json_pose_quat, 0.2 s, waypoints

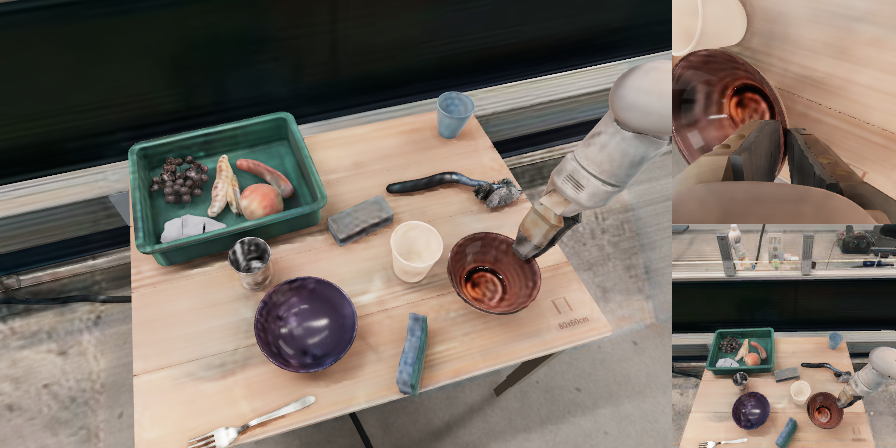R 439 -246 104, -10 42 -90, 19 -88 -43, 6. Camera 188 164 736, 53 -18 -83, -32 -95 0
{"arm": {"position": [0.439, -0.246, 0.104], "rotation": [0.218, -0.970, -0.106, 0.029], "gripper": 0.006}}

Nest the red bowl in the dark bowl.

{"arm": {"position": [0.445, -0.216, 0.148], "rotation": [0.215, -0.970, -0.107, 0.025], "gripper": 0.000}}
